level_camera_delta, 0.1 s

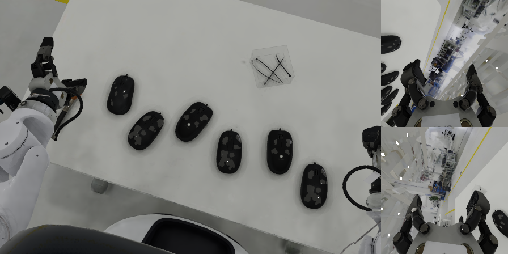R 355 800 295, 5 -3 100, 23 97 2, 113. L -269 875 448, 15 36 92, -35 -85 39, 100. Camera 1121, 0 95 32, 100 0 0

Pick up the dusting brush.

L483533484479487487457
